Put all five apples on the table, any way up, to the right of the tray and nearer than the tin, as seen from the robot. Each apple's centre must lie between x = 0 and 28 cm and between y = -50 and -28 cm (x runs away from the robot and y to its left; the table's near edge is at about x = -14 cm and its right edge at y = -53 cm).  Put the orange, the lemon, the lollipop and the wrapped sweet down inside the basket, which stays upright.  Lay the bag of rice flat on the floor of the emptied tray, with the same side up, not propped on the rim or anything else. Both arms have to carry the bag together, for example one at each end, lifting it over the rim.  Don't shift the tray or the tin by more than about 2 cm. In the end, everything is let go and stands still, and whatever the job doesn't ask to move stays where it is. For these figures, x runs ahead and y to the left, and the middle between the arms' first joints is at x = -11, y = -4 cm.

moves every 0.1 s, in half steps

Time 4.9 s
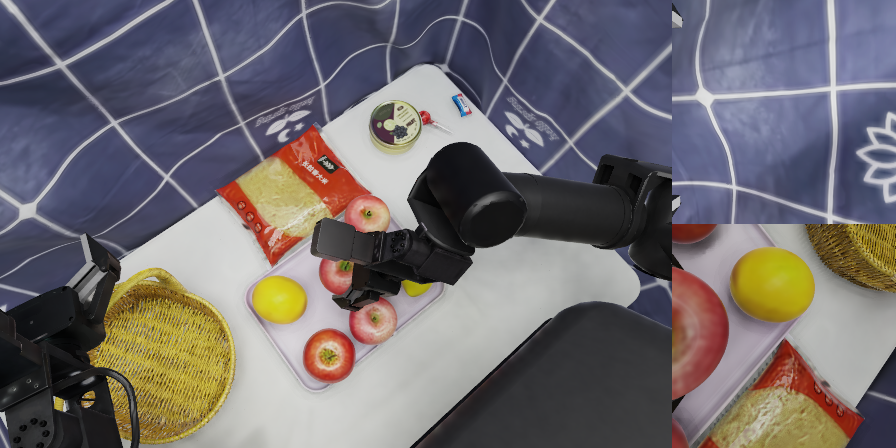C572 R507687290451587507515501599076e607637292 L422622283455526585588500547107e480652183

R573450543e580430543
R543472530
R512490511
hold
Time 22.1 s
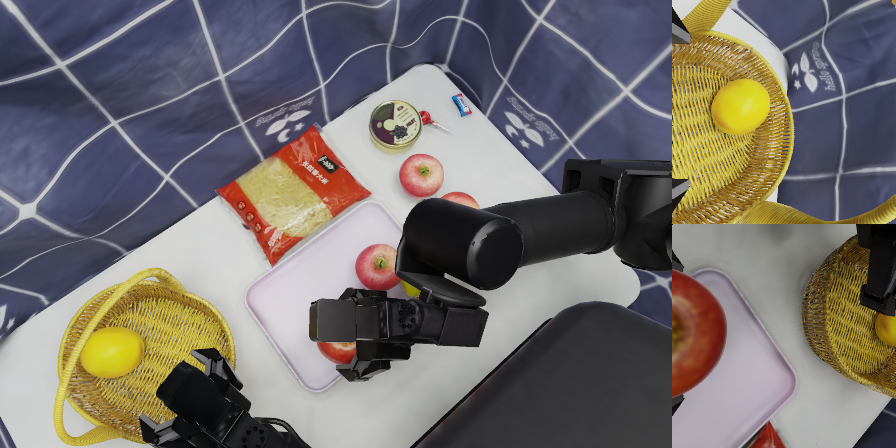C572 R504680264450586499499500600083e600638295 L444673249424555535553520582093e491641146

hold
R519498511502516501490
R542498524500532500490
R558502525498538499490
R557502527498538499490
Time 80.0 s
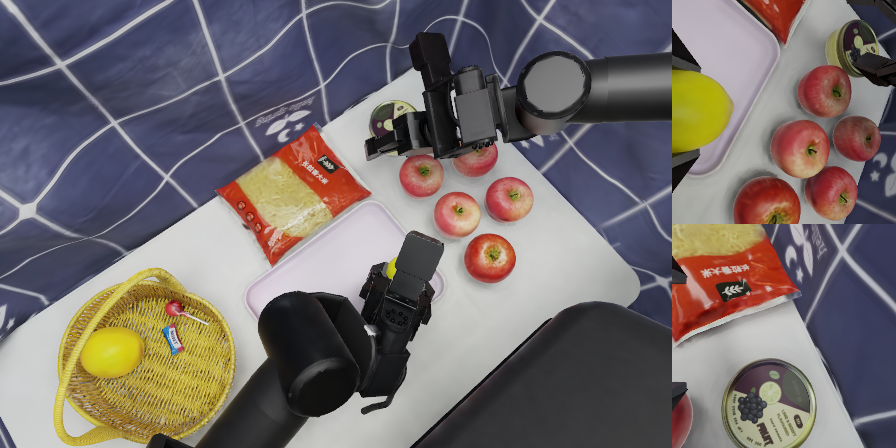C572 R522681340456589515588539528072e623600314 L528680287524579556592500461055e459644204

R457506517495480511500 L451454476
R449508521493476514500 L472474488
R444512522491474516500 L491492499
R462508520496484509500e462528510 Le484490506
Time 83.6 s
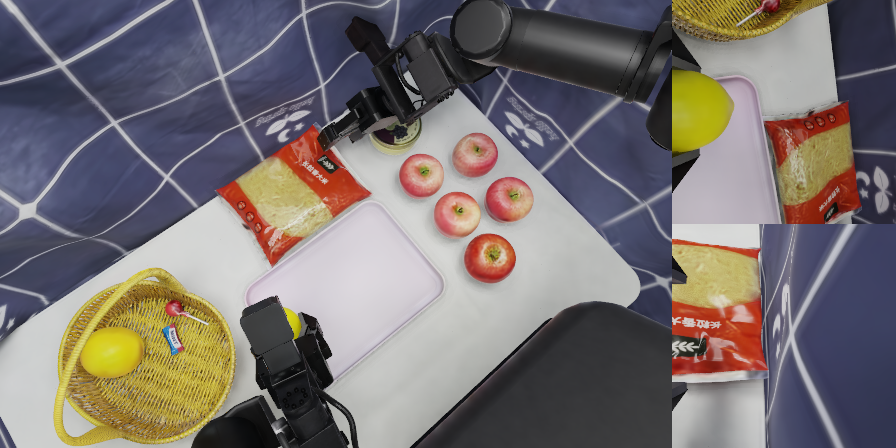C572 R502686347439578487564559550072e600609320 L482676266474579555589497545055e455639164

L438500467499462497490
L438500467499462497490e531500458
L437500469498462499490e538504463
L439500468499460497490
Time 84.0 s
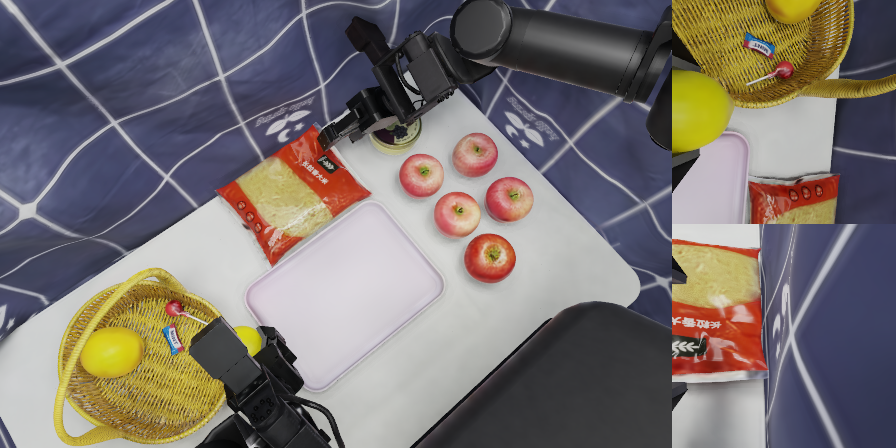C572 R502686347439578487564559550072e600609320 L469676260461580546573497568055e459639157

L438500470499460497490
L438502470499460497490
L438502470499460497490
L438512474498460499490e550516491
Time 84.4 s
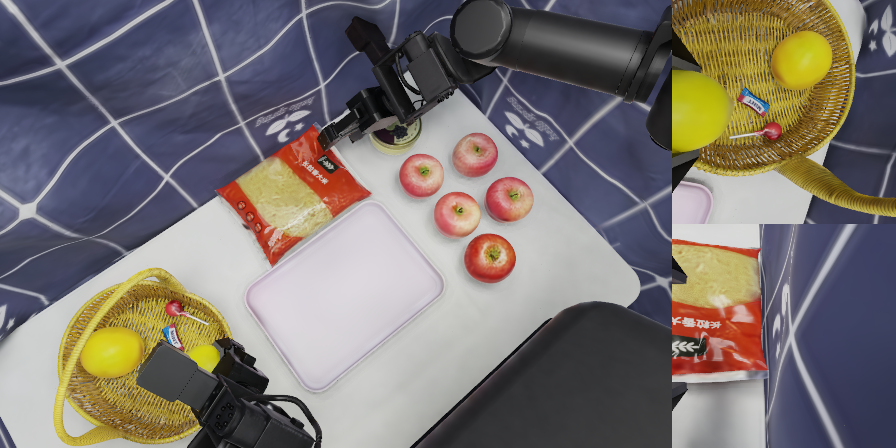C572 R502686347439578487564559550072e600609320 L456676254451581532550496587055e464639154

L437520478498460499490e575530501
L444538490499476497490
L448550501501490498490e511504502
L453546504
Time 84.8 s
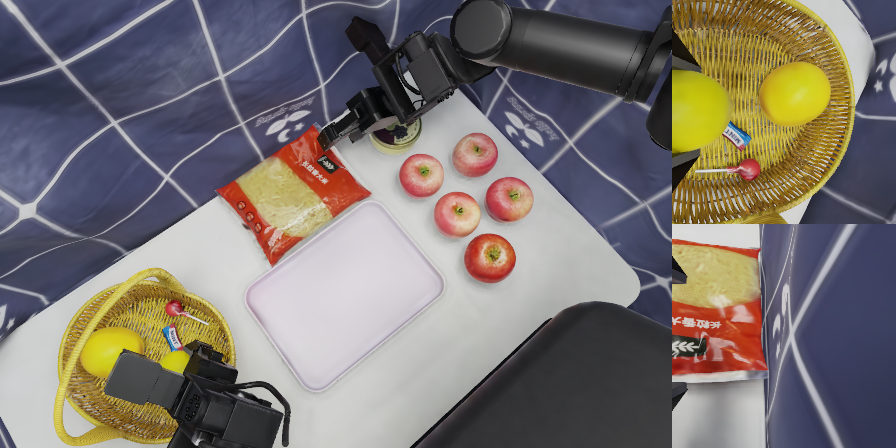C572 R502686347439578487564559550072e600609320 L445684253448581525537495593055e472643154

L457548509
L458554515
L460558516e514514522
L468546514e519516522
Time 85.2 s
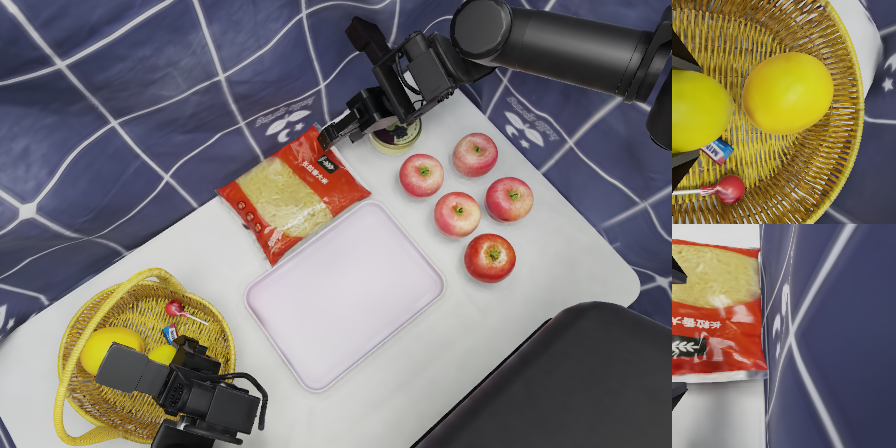C572 R502686347439578487564559550072e600609320 L437695256447581525537495593055e472644157

L477536509
L485516504500500500514
L494504501500500500513
L524458490500500500510
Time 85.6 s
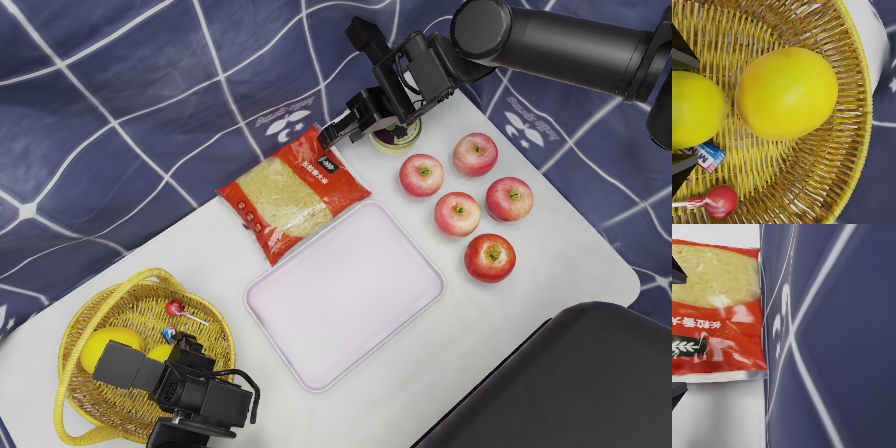C572 R502686347439578487564559550072e600609320 L435698257447581525537496593064e473645159

L552420478
L567402481503502499513e546502479
L570404483503502499513e558508489
L558434508506504495510
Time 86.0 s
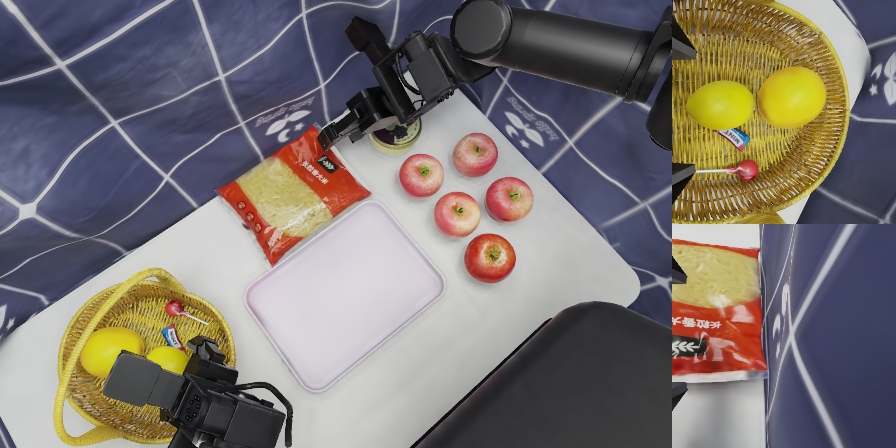C572 R502686347439578487564559550072e600609320 L447681252447581524536496593076e480645155

L546464532511510491500
L538482551512512489500
L539490563512514489500e525520541
L535492565512514489500e525520544
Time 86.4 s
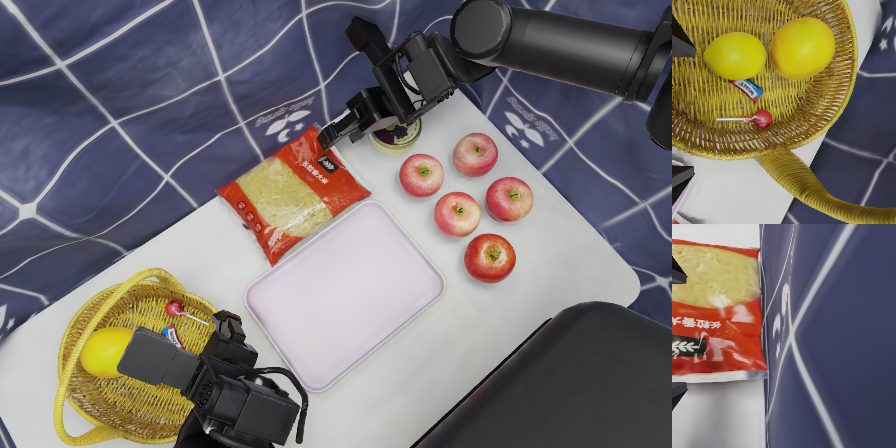C572 R502686347439578487564559550072e600609320 L457676263457583536544485588079e483648161

L533494564514512487500
L531496568515512489500
L532498566512514489500
L527502567512514489500
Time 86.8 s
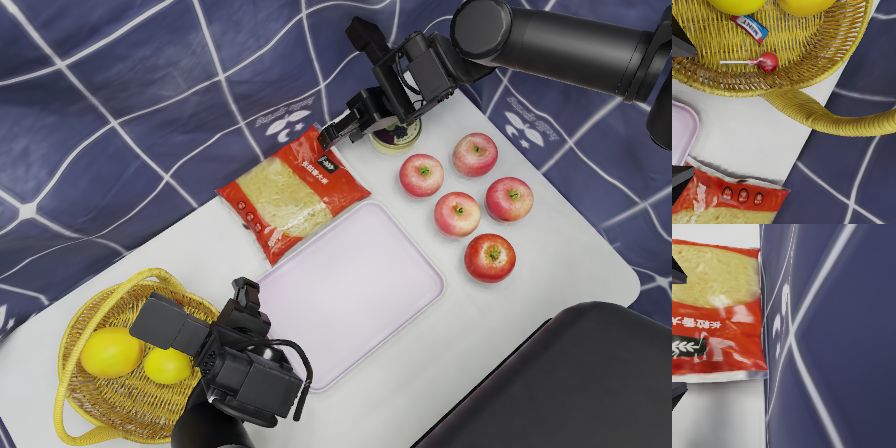C572 R502686347439578487564559550072e600609320 L463675276468582548550472582079e483651169

L522506571514514487500
L521508568514514487500e471504536
L513510570512514489500e461500536
L506514569512514489500
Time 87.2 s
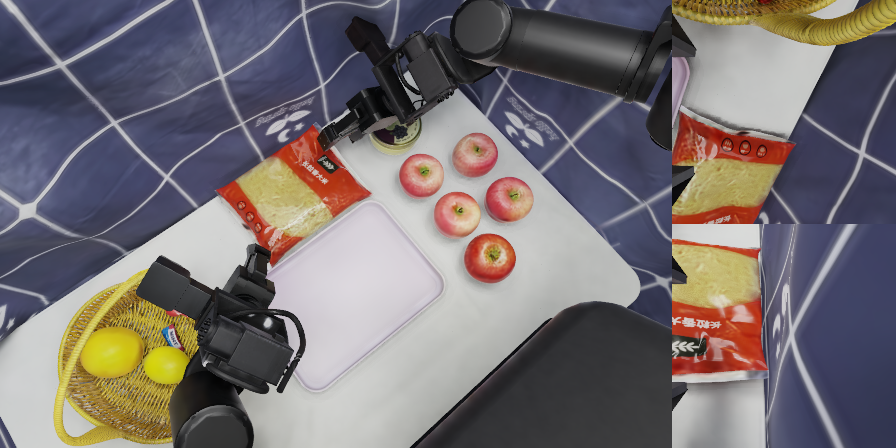C572 R502686347439578487564559550072e600609320 L467677291481579558555460573079e478651177

L503514570512512489500
L501518569512512489500
L499520565511512491500e462494537
L495518553508510491500e460492530
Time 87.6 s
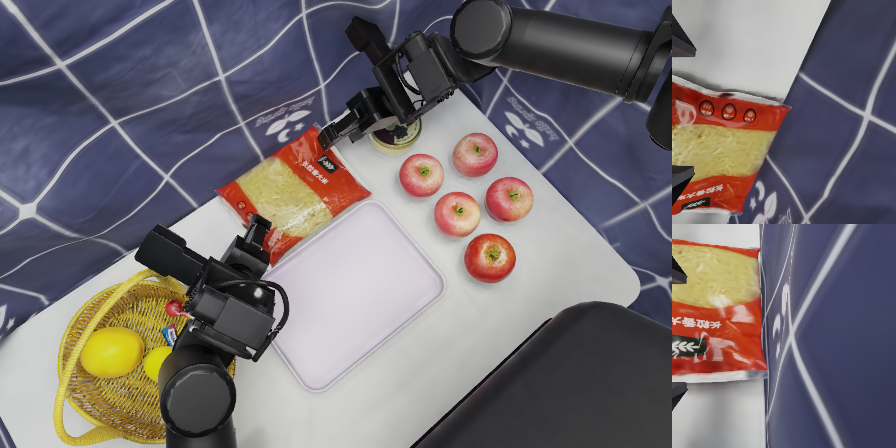C572 R502686347439578487564559550072e600609320 L467681304493575566557449564079e473651185

L494514540506508495500
L496512534505506496500
L498510528505506496500
L500506524505504496500
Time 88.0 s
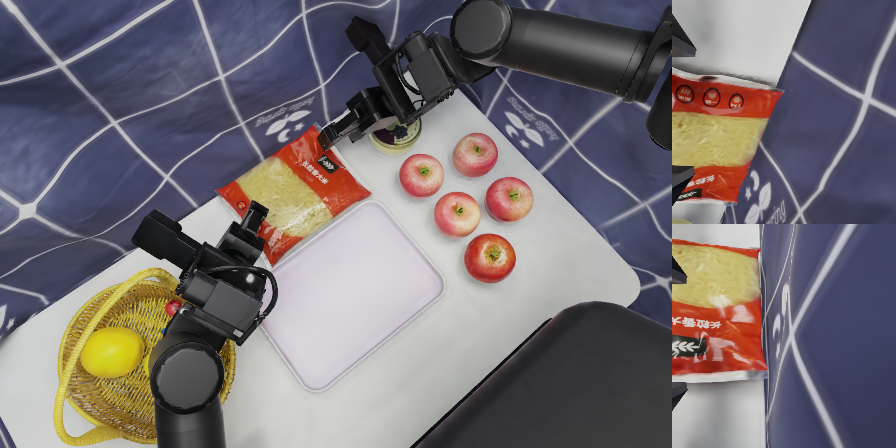C572 R502686347439578487564559550072e600609320 L466683310498572569558445560079e470650189

L499506519502504497500e478492511
L500506517e476492510
L497506515503502499500
L501504516504504498500
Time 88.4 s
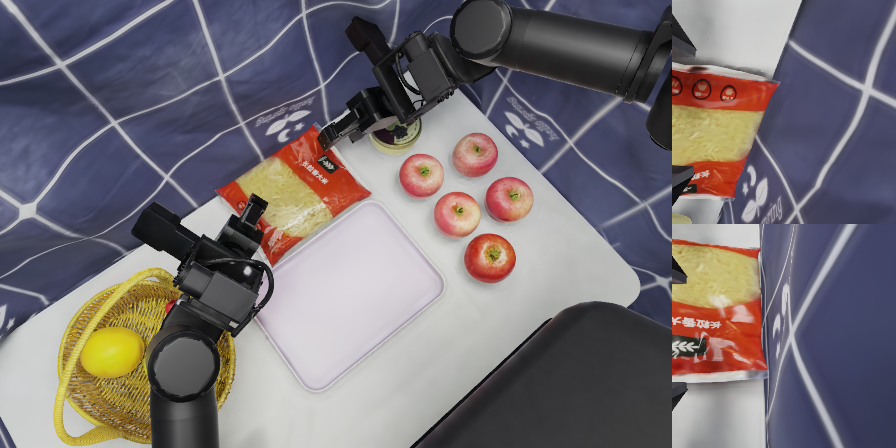C572 R502686347439578487564559550072e600609320 L466685314501571571558442557079e466649191

L500504514
L499502512501502498500
L503500507e489496502
Le488496499
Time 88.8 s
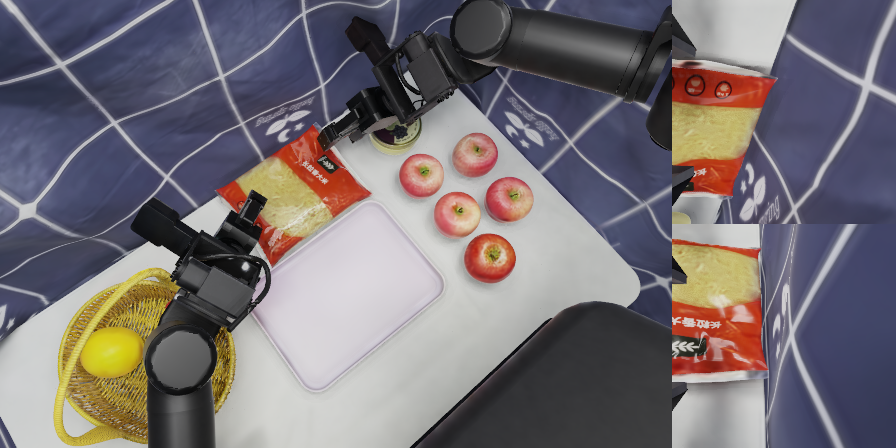C572 R502686347439578487564559550072e600609320 L466685316502570571558441556079e465648193

hold
hold
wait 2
R497528498 L499528512
R493556493 L499556523503500499500
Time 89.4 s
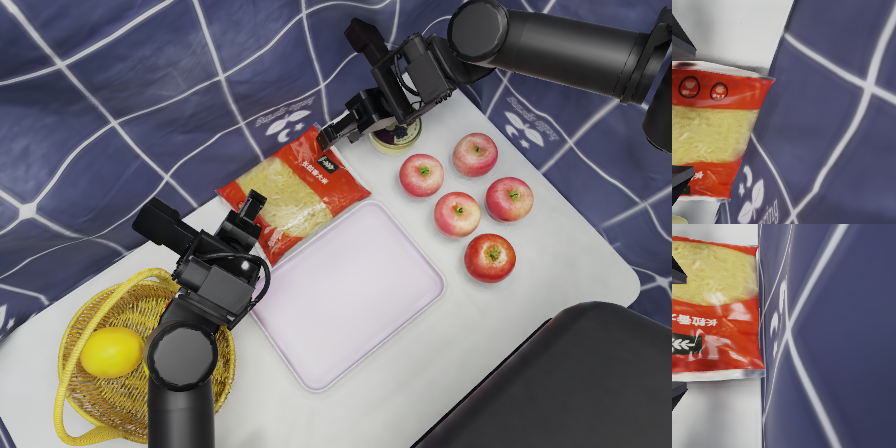C572 R501689348438578487563559551072e599610320 L465689318502569572558441556079e465648194

R493572485 L500570524
R493560485 L506556519
R491546489 L510544514
R482526488498500499492 L524522514500498500492
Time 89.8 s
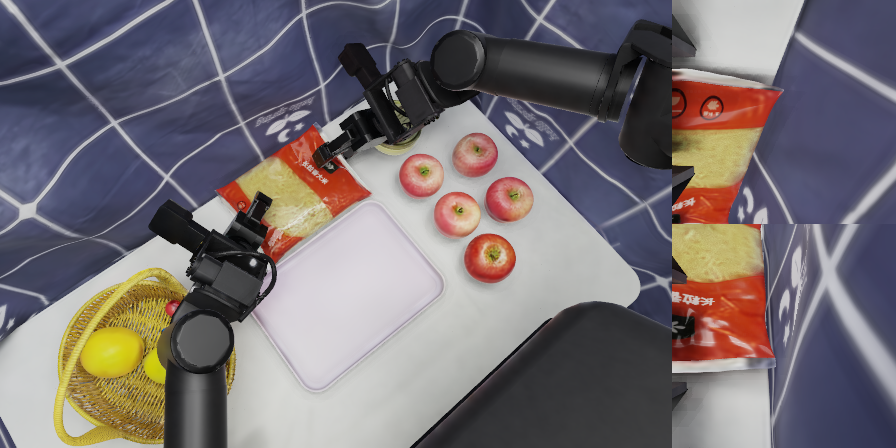C572 R499700345439578487563559550071e594615319 L466699321502569572558441556078e466648198

R474512482498498499492 L534508514500496500492e509502511
R482504488500498500484 L528502509500498500484e497498508
R494502498500500500484 L511504502499502502484
R497502501499500502484 L503502502500502500484
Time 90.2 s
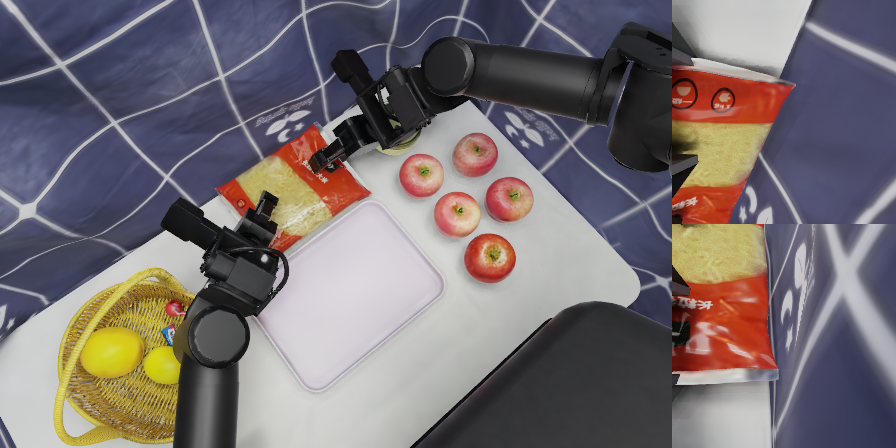C572 R497701344440579486564558551055e592616318 L469700323500570572557441557064e467648199

R493500495499498502484 L508502503501502498484
R490498493499498502484 L509502504499502497484
R490498490499498502484 L509500504499502497484
R486474488498498503484 L512476504501502498484e483494500
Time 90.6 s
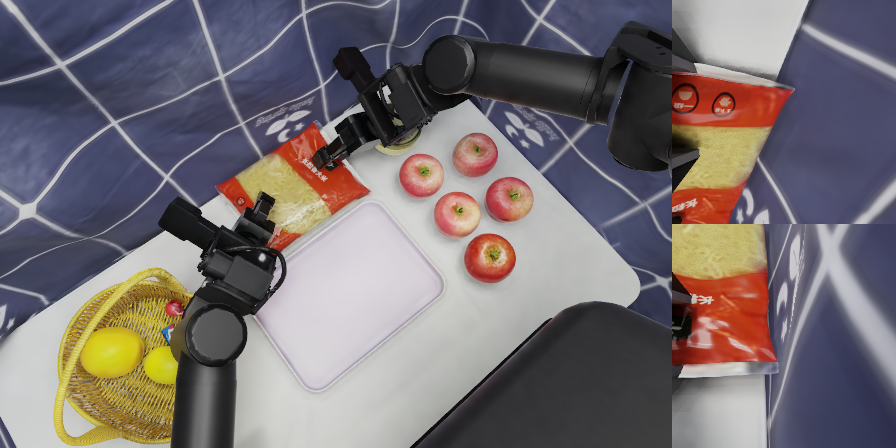C572 R498702346440579487565557551043e593615319 L468700322500570571557442558055e466648199

R485448487498498503484 L512452504501502498484e478492500
R489410485497498505484 L517412504503504499484
R489384480498498506484 L519386501506502499492
R487420484500496507484e524490500 L518420502507502497492
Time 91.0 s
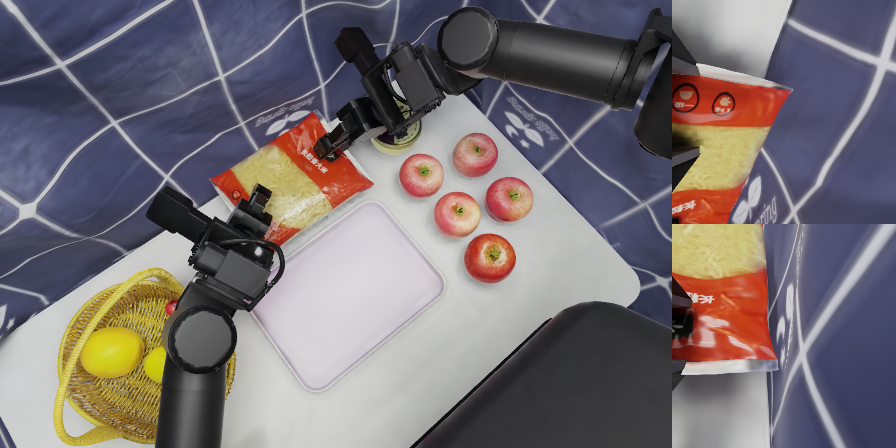C572 R498687345440579488565557550038e598611320 L468686321499571571557442559054e462647198

R485466487498496506492e503506495 L517466507505504496492
R485492483495498504492 L518492505
R484492484497498505492 L517490507
R484490484497498505490 L517488507
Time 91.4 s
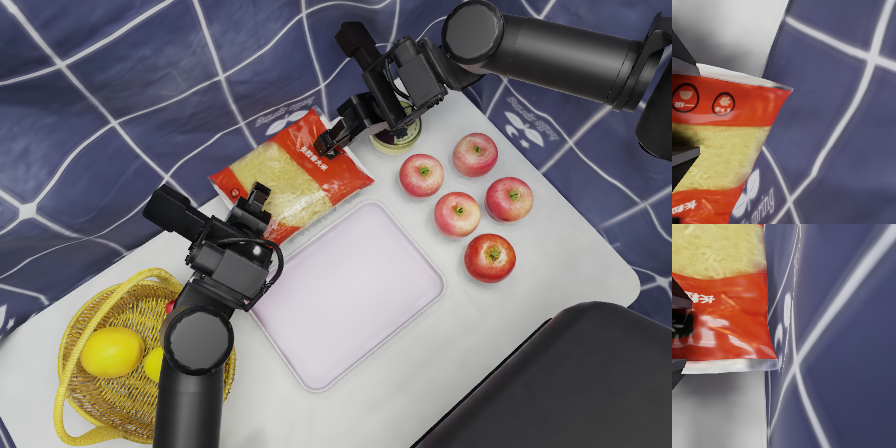C572 R499686345440579488565557551037e599612319 L468685321499571571557442559053e462647197

R484488484497498505490 L517488507
R483488486497498505490 L517486507
R483488486497496505490 L517486507
R483488486497496505490 L517486507
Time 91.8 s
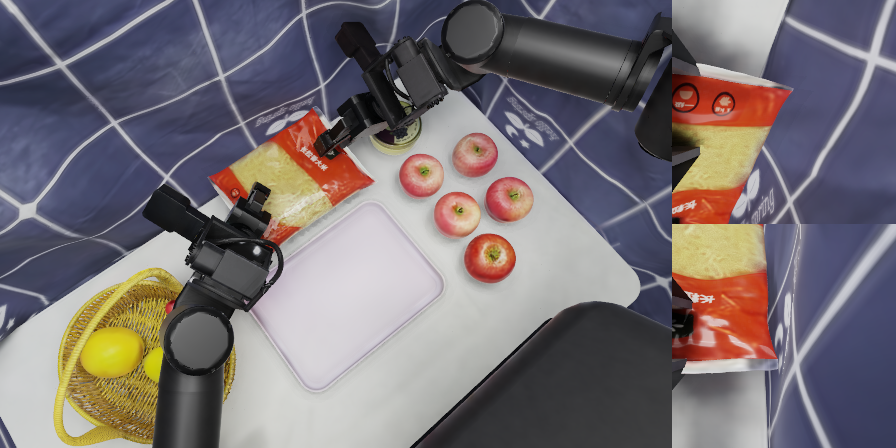C572 R499686345440579487565557550037e599612319 L468685321499571571557442559053e462647197

R483488486 L517486507
R483488486 L517488507
R483488486 L517488507
R483488486 L517486507
R497488459 L531488480
R510488432 L543488455
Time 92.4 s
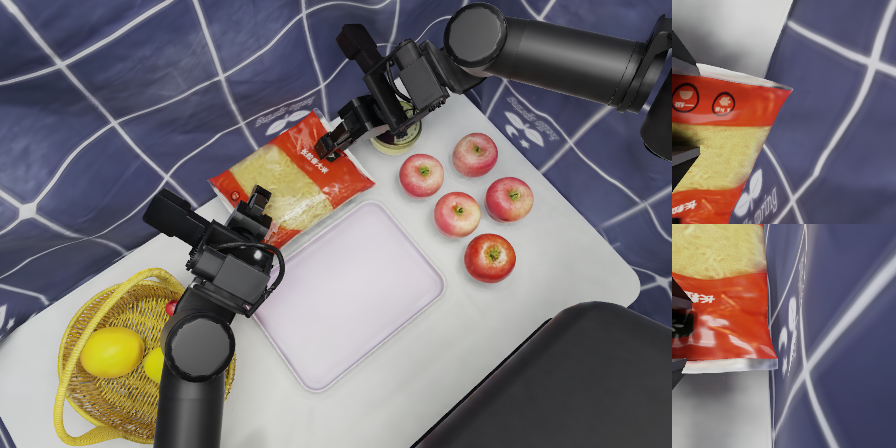C572 R500686342440579488565557551037e602612319 L470685318499571571557442559053e462647194

R520492419 L553492441
R520492419 L554490440
R521490417497498505490 L554490440
R521490417 L555490441
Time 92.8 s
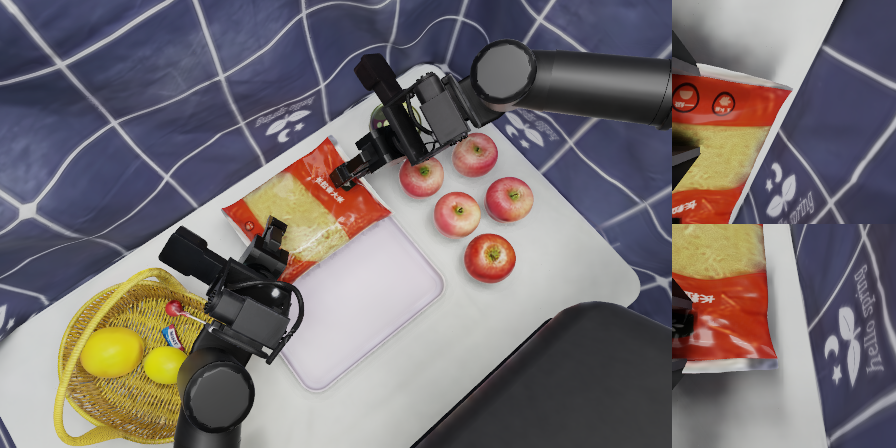C572 R506686329440579488565557551036e613611315 L476685305499571571557442559053e464648181

R521490417497496505490 L555490441
R521490417495496504490 L556490439
R521490417496496502490 L556490439e529496437
R522492415495496504490e539496476 L556492439e531494437
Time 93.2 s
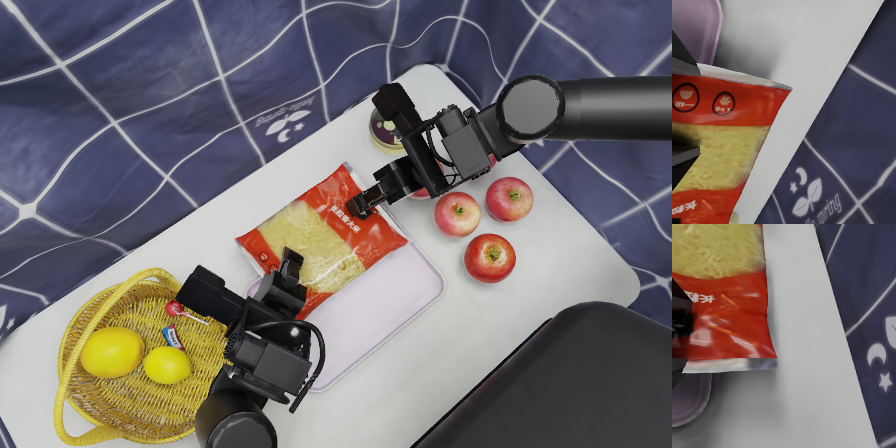C572 R512686317440579488565557551036e621608312 L482685293498571571557443559053e467647170

R522494415497496505490e537496475 L555492438502504497490
R522494415495496504490 L554494440503504495490
R518504425495496504490 L551506450503504495490
R514516434495498504490 L546518459503504495490
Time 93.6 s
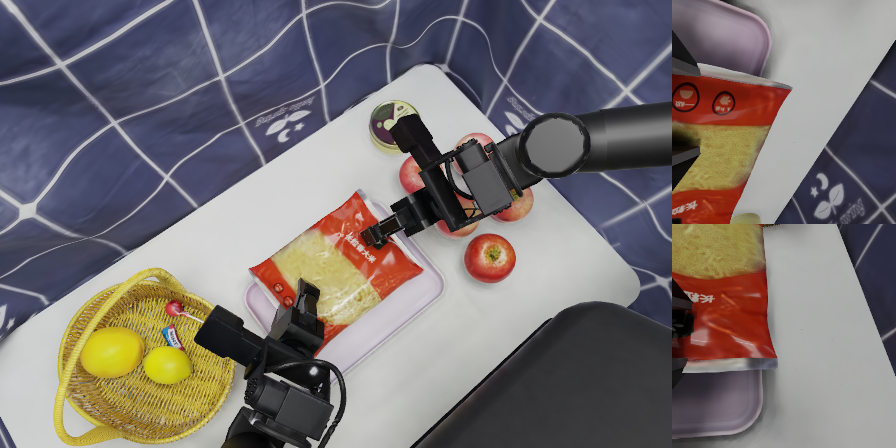C572 R518687305440579488564556552036e627606307 L488686281498570571557443559053e471644158

R505536450495498504490 L537536475503504495490
R496548463495498504490 L530548489503504495490
R489540473495498504490 L524540500
R488526479495498504490 L522526503
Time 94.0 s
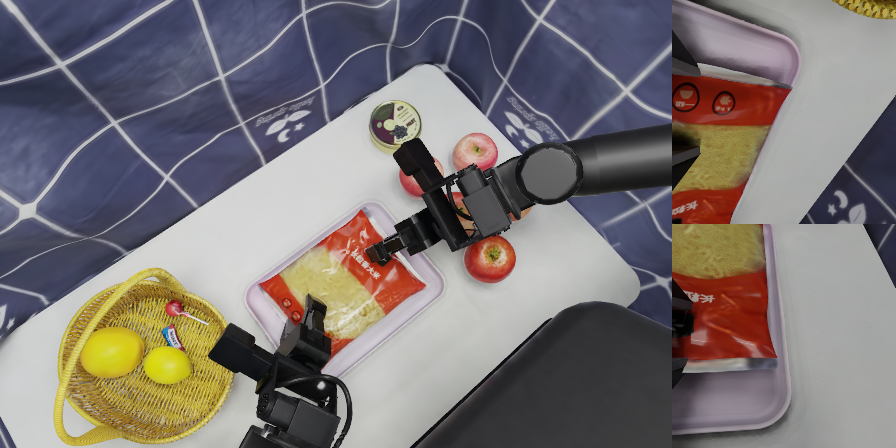C572 R521698301441580488565556551036e627611305 L490697277498570571557443559052e473643155

R485514483497498505490 L520514506
R486510481497498505490 L520508506
R495498489495498504528 L509498504503502495519
R503488499495498504528 L497488501503502495519
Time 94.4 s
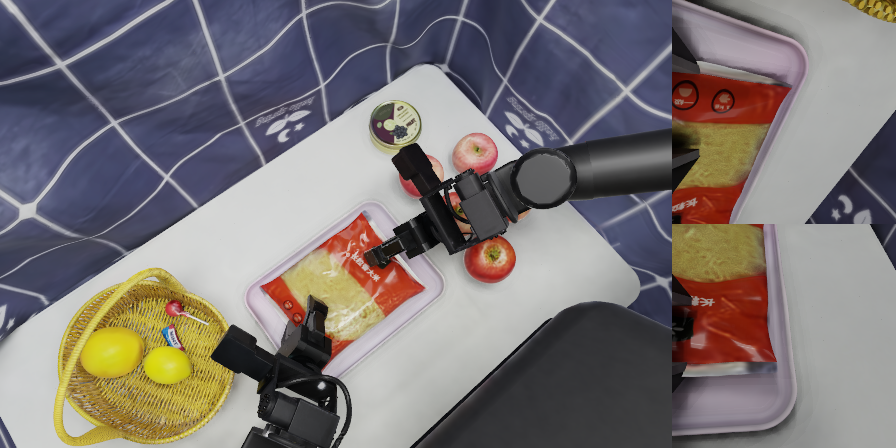C572 R520700300440579486564558551050e627611305 L491699277500570572557441558062e473643155

R505440503498498503520 L495440497501502498514
R503396509501500503505 L491398496
R500386507 L499384502e495492489
R503396507 L497394501e502498494
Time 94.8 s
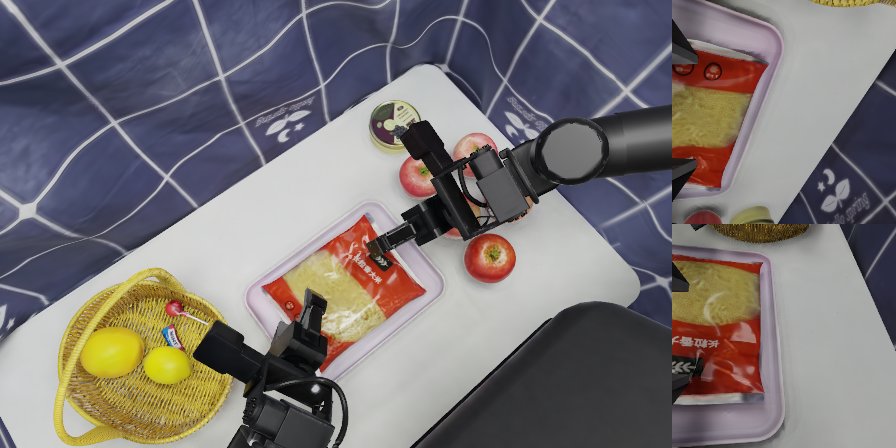C572 R521681300439578485563560550062e631602307 L490681276500570571557441558070e470642153

R501440506 L497438501
R499480504 L498478503
hold
hold
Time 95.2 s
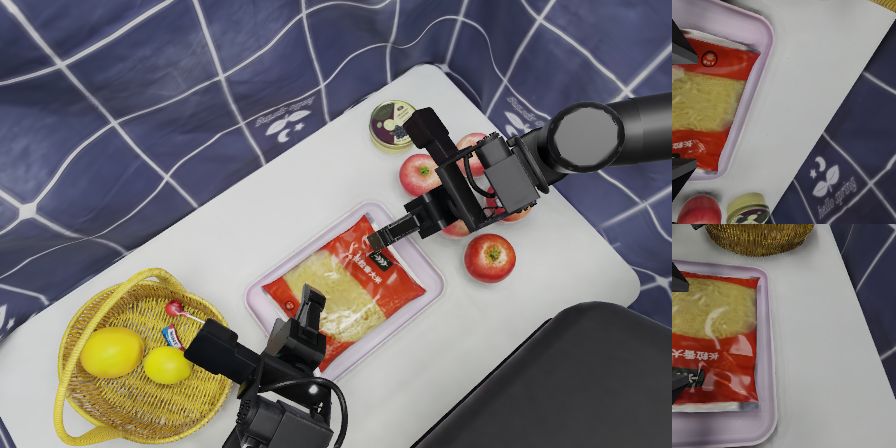C572 R521676301438577485562559551062e632598307 L489676276500570572557441557070e471642153

hold
hold
hold
hold
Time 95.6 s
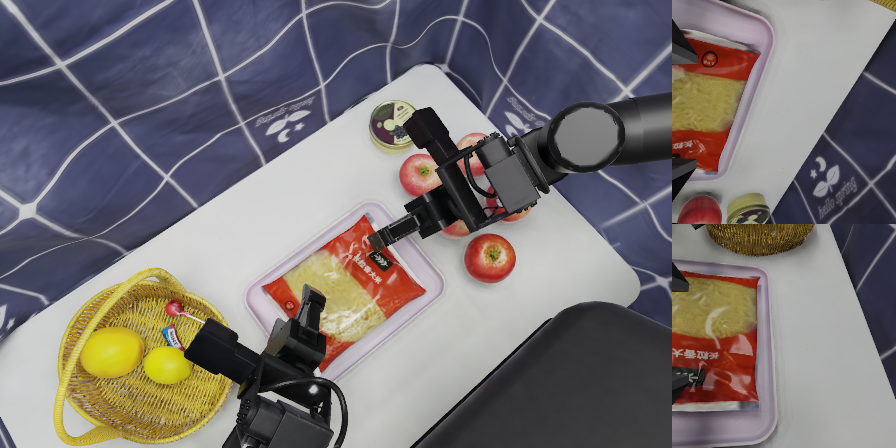C572 R521676301438577485562559551062e632598307 L489676276500570572557441557070e471642153

hold
hold
hold
hold
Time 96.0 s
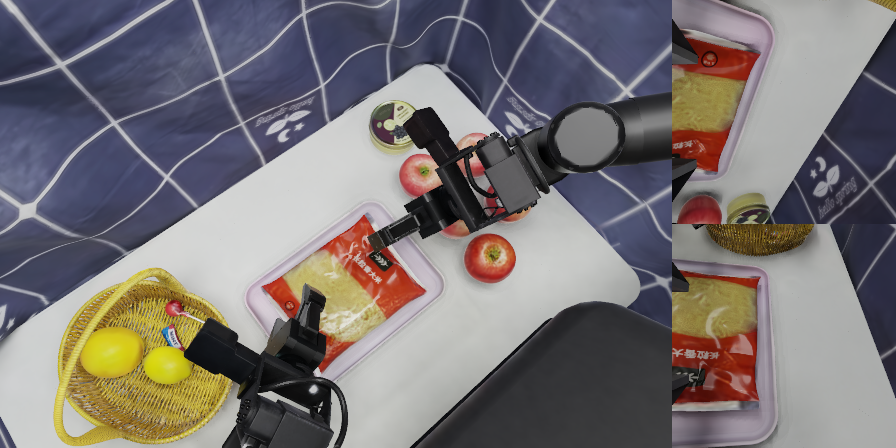C572 R521676301438577485562559551062e632598307 L489676276500570572557441557070e471642153

hold
hold
hold
hold
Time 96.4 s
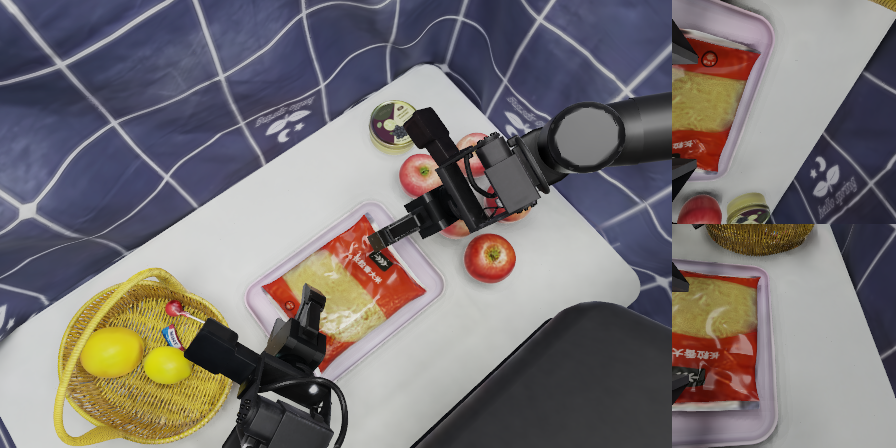C572 R521676301438577485562559551062e632598307 L489676276500570572557441557070e471642153

done
